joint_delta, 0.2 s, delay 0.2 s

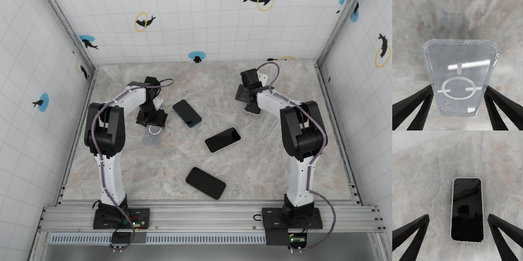R joints 18 117 80 -19 18 33, 500 -214 67, 60 -15 -78, -33 -94 -7, 93. L joints -14 122 89 -57 1 -1, 386 215 23, -1 -1 -100, -19 -98 2, 75. Camera -163 -14 951, 49 5 -87, 1 -100 -5

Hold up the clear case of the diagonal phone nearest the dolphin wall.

R496515517466502513501 L496517506460495506460
